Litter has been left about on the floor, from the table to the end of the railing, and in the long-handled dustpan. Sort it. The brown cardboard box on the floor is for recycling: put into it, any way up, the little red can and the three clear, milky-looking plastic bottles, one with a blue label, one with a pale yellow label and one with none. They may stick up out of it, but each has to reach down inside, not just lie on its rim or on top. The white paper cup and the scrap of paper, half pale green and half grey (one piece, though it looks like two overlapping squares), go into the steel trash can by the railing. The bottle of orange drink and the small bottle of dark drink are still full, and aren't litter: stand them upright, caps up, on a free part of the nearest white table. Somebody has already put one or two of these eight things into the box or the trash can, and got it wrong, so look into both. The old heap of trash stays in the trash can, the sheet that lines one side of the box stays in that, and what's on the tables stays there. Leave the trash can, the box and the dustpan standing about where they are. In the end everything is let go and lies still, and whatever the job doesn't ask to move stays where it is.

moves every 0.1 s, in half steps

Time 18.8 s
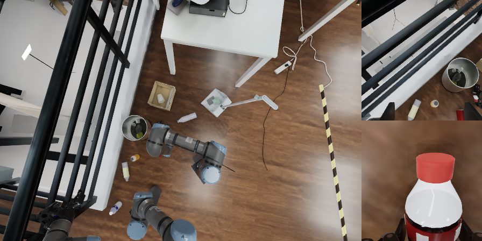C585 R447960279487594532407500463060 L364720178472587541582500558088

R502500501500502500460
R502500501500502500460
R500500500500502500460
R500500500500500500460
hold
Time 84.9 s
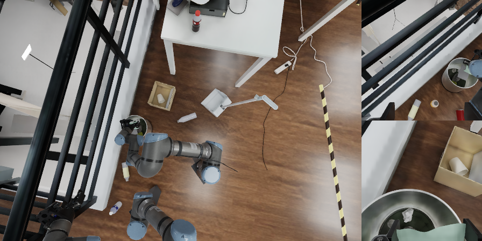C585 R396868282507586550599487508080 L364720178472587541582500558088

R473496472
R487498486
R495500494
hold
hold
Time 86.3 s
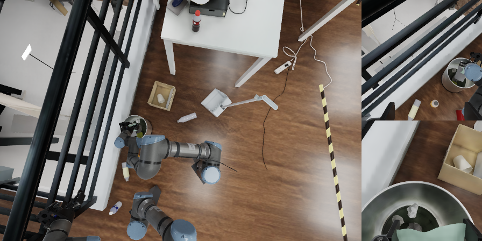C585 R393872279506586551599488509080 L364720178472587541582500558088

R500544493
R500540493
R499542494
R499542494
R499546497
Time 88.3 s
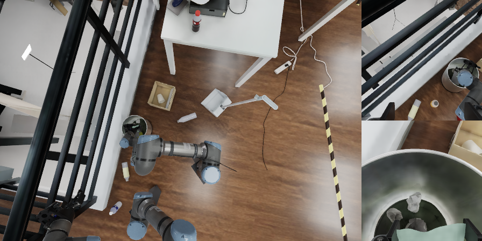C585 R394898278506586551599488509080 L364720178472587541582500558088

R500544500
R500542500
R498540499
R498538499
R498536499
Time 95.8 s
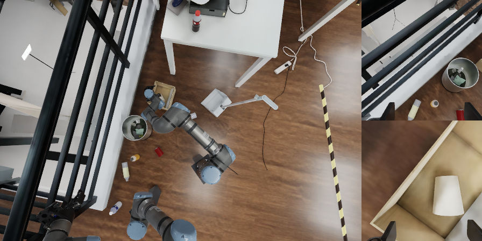C585 R434923348500600509593496538087 L364720178472587541582500558088

R595594563491494506500
R568568542492496504500
R543544525
R525526513
R514514505
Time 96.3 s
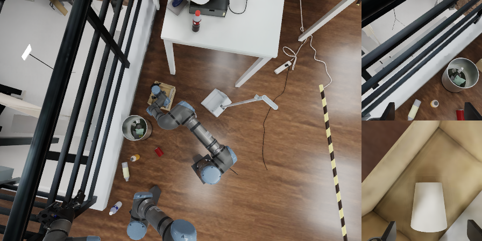C585 R443932355498600505592500539087 L364720178472587541582500558088

R509510501
R504506501
R503506499
hold
hold
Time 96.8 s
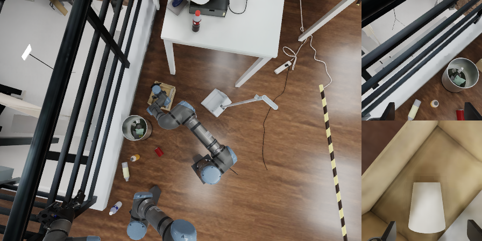C585 R444933355498600505592500540087 L364720178472587541582500558088

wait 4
R498510499
R499522497
R498534496
R498532496
R498536499
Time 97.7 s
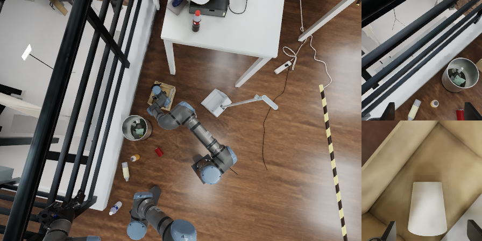C585 R444936354498600504592500540087 L364720178472587541582500558088

R498540499
R498544499502502501500
R498538499
R500540500
R499540502
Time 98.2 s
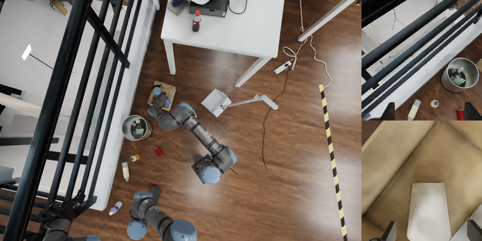C585 R444942354497600505592500539087 L364720178472587541582500558088

R499540502
R499536502
R499536502
R499534502
R499532502
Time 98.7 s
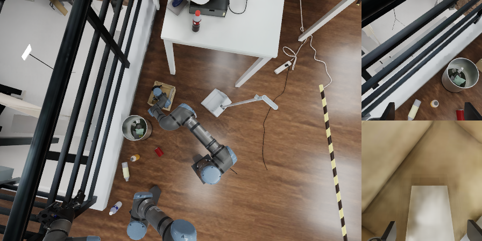C585 R444948354497600505592500539087 L364720178472587541582500558088

R499530502
R501528503
R501524503
R502522501
R502520501
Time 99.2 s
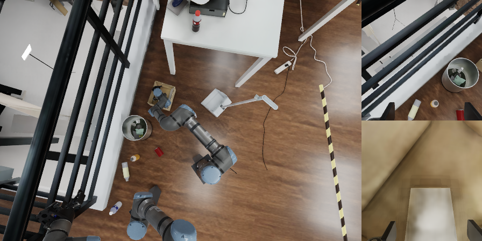C585 R444952355497600505592500539087 L364720178472587541582500558088

R502520501
R502518501
R502516501
R501514503
R501512503
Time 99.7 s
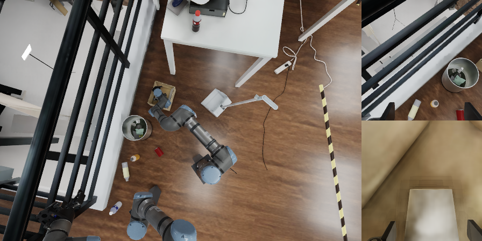C585 R443954355497600505592500539087 L364720178472587541582500558088

R501512503
R502510501
R502510501
R502510501
R502510501
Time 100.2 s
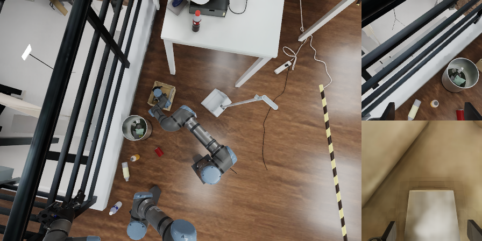C585 R443956355497600505592500539087 L364720178472587541582500558088

R502510501
R502508501
R502506501
R502506501
R502508501
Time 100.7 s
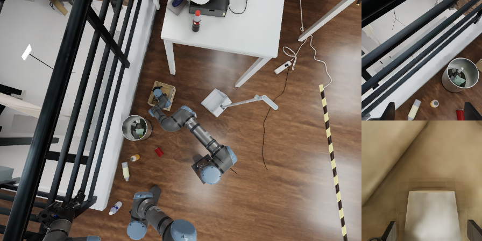C585 R443957355497600505592500539087 L364720178472587541582500558088

R502508501
R502508501
R500506500501500498460
R500502500501500498460
R500502500500500500460
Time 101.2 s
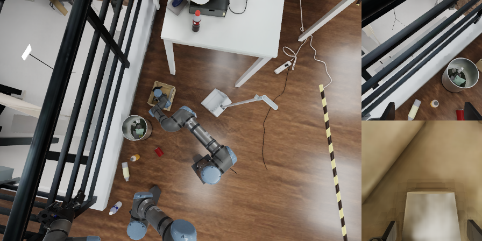C585 R444958355498600505592500539079 L364720178472587541582500558088

hold
R498500499500500500460
R498500499500500500460
R498500499498500499460
R500500500498500499460
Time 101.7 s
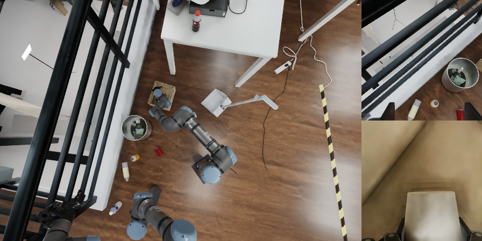C585 R444958355498600505592500539064 L364720178472587541582500558088

hold
hold
hold
hold
hold
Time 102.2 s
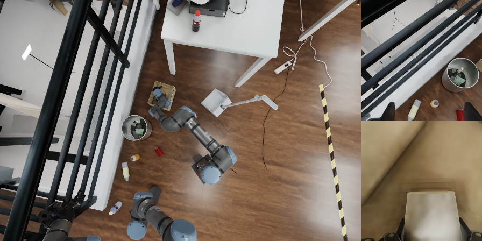C585 R443958355498600505592500539064 L364720178472587541582500558088

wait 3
R500466500
R500434500
R500386500
R497346505
R494322501
R496354499
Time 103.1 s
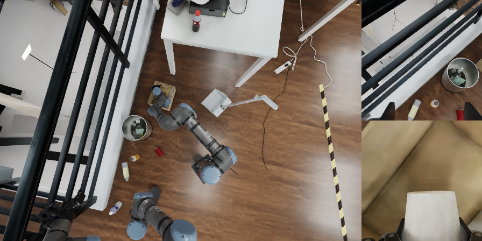C585 R444942355498600504592500539064 L364720178472587541582500558088

R495348497
R486344485502498501490
R474332475
R475364476
R461366458502496501490
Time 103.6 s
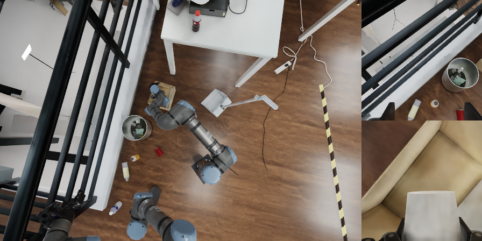C585 R442920352498600505592500540064 L364720178472587541582500558088

R449368443502494501490
R431368420502492501490
R416368403500492500490
R431398420500494500490
R424402413500492500490
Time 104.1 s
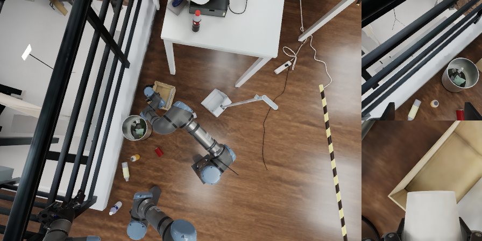C585 R432902341498600505590500543064 L364720178472587541582500558088

R421404406500492500490
R412396395500490500490
R403390384500490500490
R423412410500492500490
R421410406502492501490
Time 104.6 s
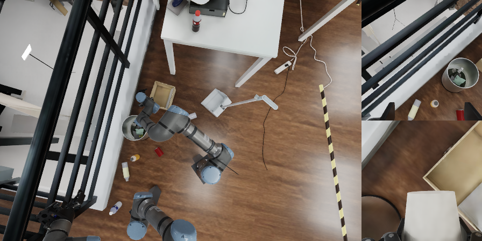C585 R420889326498600504588500547064 L364720178472587541582500558088

R419408402502492501490
R419408402502492501490
R419408402500492500490
R438428428500494500490
R458450451
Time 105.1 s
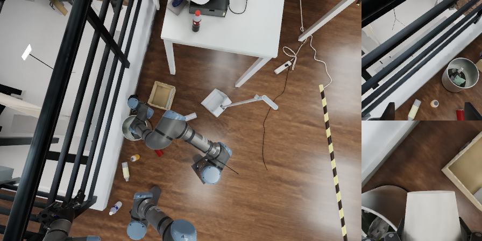C585 R409877313497600504586500551064 L364720178472587541582500558088

R475470473
R487482486
R495490494
R500496500
R502500504
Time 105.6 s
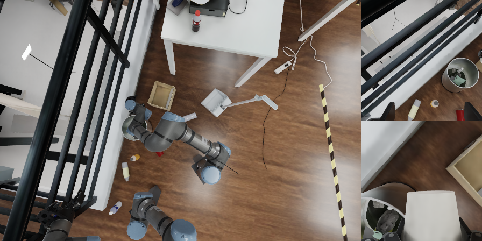C585 R406873309497600504586500551064 L364720178472587541582500558088

R505504506
R505504506
R504504505
R504504505
R502506501
R502506501
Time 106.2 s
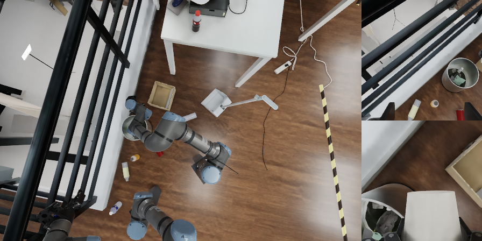C585 R407873310497600504586500551064 L364720178472587541582500558088

R501504498
hold
hold
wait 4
R446512445
R358536340
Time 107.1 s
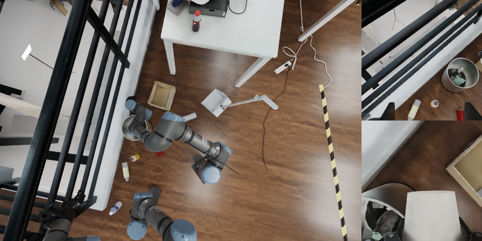C585 R405874308497600504586500551064 L364720178472587541582500558088

R363536344
R343546306
R387534354
R425524397
R459516440
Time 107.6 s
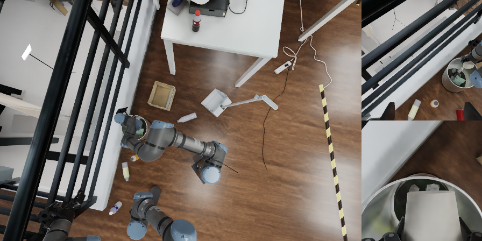C585 R385879285497600504586500551064 L364720178472587541582500558088

R482510470
R492506487
R498504496
hold
hold
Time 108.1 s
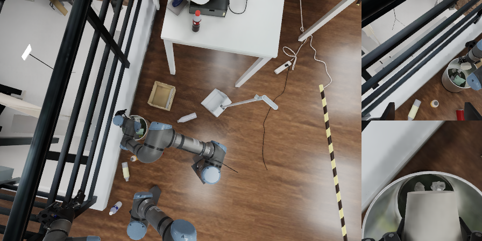C585 R384880282497600504586500551064 L364720178472587541582500558088

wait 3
R502512501
R502524501
R500534500
R499536502
R497540501
R497544501
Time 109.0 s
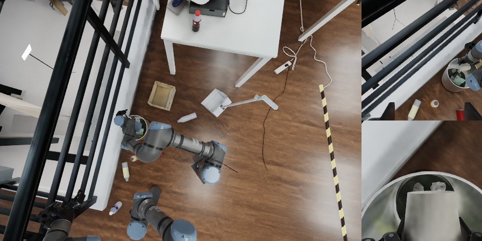C585 R384885283497600504586500551064 L364720178472587541582500558088

R498546499
R498544499
R498544499
R498544499
R498546499
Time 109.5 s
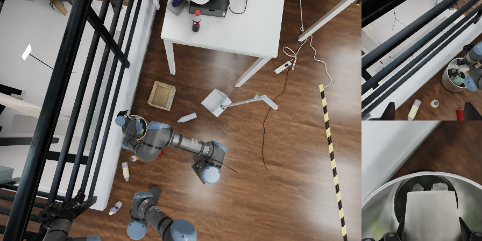C585 R384891283497600504586500551064 L364720178472587541582500558088

R498542499
R498542499
R498540499
R498538499
R498536499
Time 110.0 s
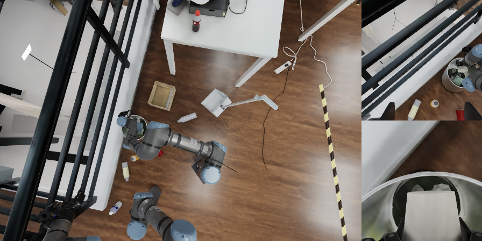C585 R384898283497600504586500551064 L364720178472587541582500558088

R498534499
R498526499
R498524499
R498522499
R498520499
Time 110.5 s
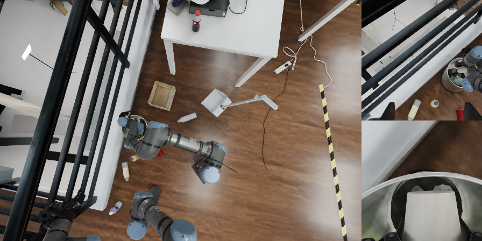C585 R384902283497600504586500551064 L364720178472587541582500558088

R498520499
R498518499
R498516499
R498514499
R498514499
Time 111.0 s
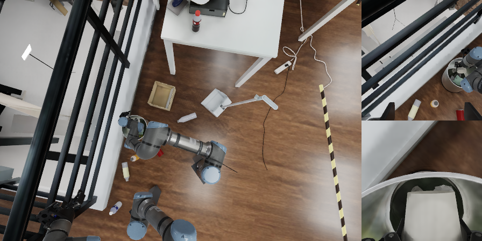C585 R384905283497600504586500551064 L364720178472587541582500558088

R498512499
R498512499
R498510499
R498510499
R498508499
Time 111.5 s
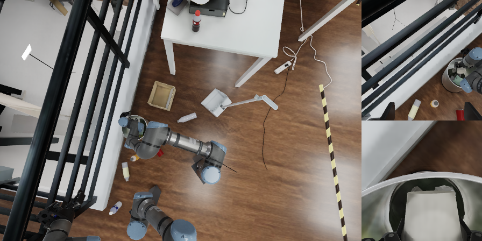C585 R384906283497600504586500551064 L364720178472587541582500558088

R498508499
R498508499
R498508499
R498508499
R498506499
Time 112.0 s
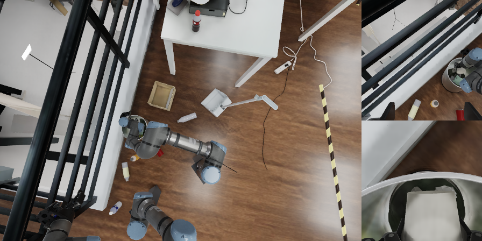C585 R384908283497600504586500551064 L364720178472587541582500558088

R498506499
R498506499
R497508501
R497506501
R498504499
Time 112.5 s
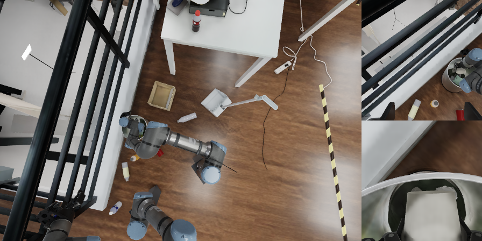C585 R384909283497600504586500551064 L364720178472587541582500558088

hold
hold
hold
R500500500500500500515
R500500500501500498515
R500470500501500498515
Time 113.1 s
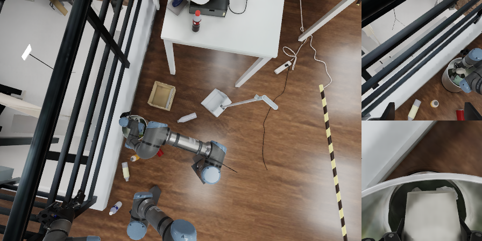C585 R384909283497600504586500551066 L364720178472587541582500558088

R500440500501500498515
R501398498500498500510
R501362496
R513342482497498505509
R523332470493496507509
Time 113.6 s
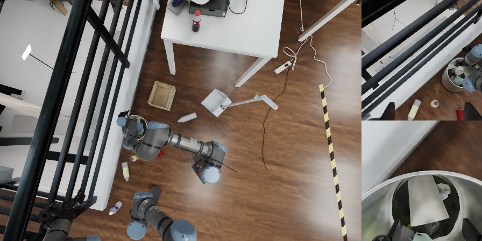C585 R384894282497600504586500552078 L364720178472587541582500558088

R543336449489494509509
R557344432486492513509
R573358416483492517500
R582370403482490519500
R589380396480490522500
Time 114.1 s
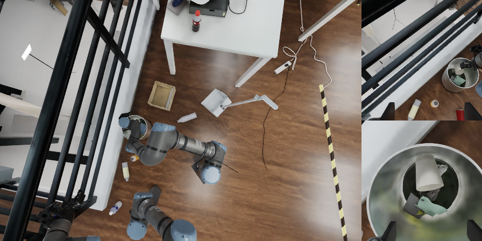C585 R393872272491600497583510554087 L364720178472587541582500558088

R570410417483492517500
R573414416483490517500
R568422420484492516500
R568422420484492516500
R552440439489494512500
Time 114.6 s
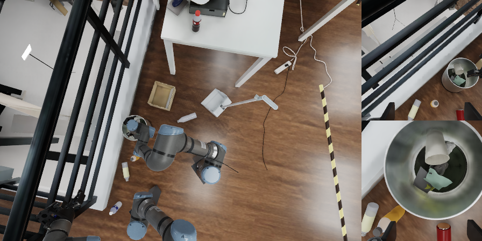C585 R404860259482598488580522557087 L364720178472587541582500558088

R536458459492496509500
R519474476495496507500
R509486487
R505490493
R502494497
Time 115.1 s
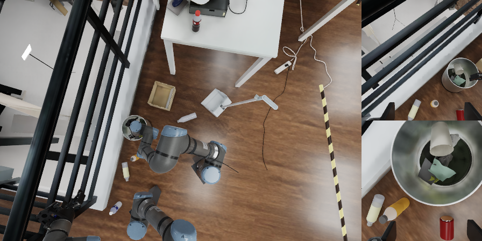C585 R407856255480597485578526557087 L364720178472587541582500558088

R500494500
hold
hold
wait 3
R498512496
R497540483
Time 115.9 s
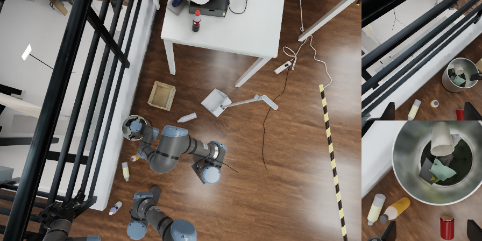C585 R407855255479597484577526558087 L364720178472587541582500558088

R498584464
R503636439
R516684414
R535722393
R533682411
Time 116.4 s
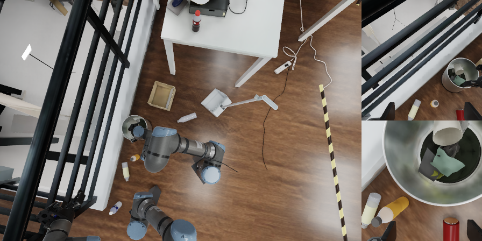C585 R408876246479596484577526558087 L364720178472587541582500558088

R554696398
R576706390
R569666411
R593678401
R614678399
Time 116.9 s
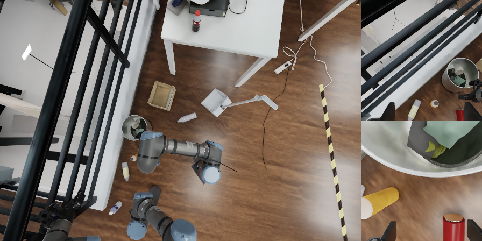C585 R417903231479596484577526558087 L364720178472587541582500558088

R636682395
R614642416
R621628424
R621610435
R615594443
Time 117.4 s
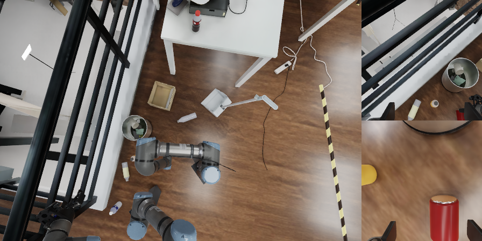C585 R434925218479596484577526558087 L364720178472587541582500558088

R596574457
R568548472
R543528484
R526516491
R515508496
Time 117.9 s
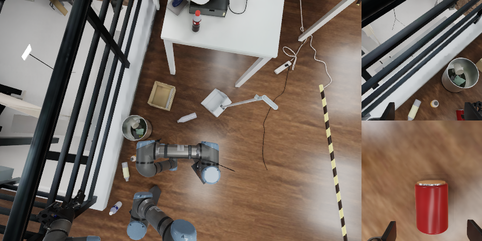C585 R443932214479596484577526558087 L364720178472587541582500558088

R509504497
R507502497
R503502499
R502500501
hold
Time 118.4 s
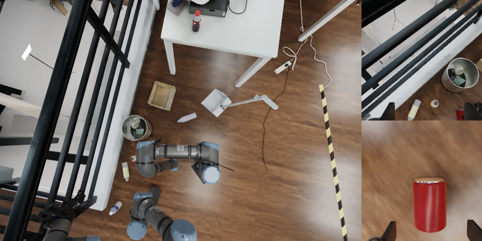C585 R444933214479597485578526558087 L364720178472587541582500558088

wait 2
R498510499
R496522495500498500500
R497534491
R497536491500496500500
R495540489
R495542489
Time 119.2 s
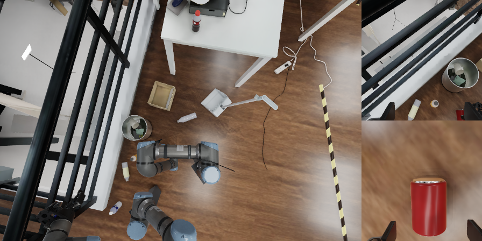C585 R444937213480597484577526558087 L364720178472587541582500558088

R495544489
R494540491500496500500
R494542491
R491542492
R491544492
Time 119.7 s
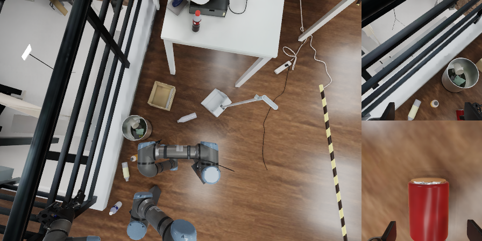C585 R443943212480597484576526560087 L364720178472587541582500558088

R491540492
R491538492
R491536492
R490534493
R492532494
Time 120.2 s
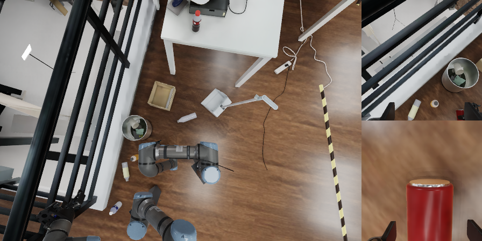C585 R442949211480597484576526560087 L364720178472587541582500558088

R492530494
R493526495
R493524495
R493522495
R495520497
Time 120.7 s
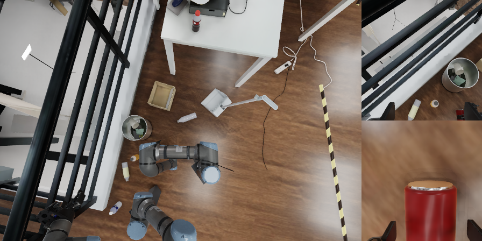C585 R441952210480597484576526560087 L364720178472587541582500558088

R495518497
R496516495
R496514495
R496514495
R497512498
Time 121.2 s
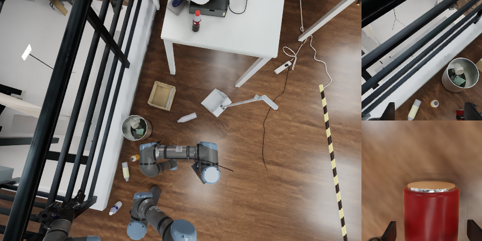C585 R441955210480597484576526560087 L364720178472587541582500558088

R497512498
R497510498
R497510498
R497510498
R497510498
